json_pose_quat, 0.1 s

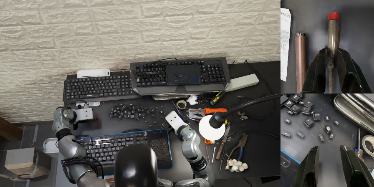R 327 -132 65, 71 37 -60, 58 -78 21, 27. L 362 260 14, 24 -39 -89, -97 -11 -21, 13. Camera -49 -10 1014, 48 1 -88, -2 -100 -2
{"right": {"position": [0.327, -0.132, 0.065], "rotation": [0.048, -0.833, -0.325, -0.444], "gripper": 0.027}, "left": {"position": [0.362, 0.260, 0.014], "rotation": [0.061, 0.709, -0.665, 0.226], "gripper": 0.013}}

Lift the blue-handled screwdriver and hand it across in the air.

{"right": {"position": [0.338, -0.187, 0.052], "rotation": [0.058, -0.867, -0.244, -0.430]}, "left": {"gripper": 0.000}}
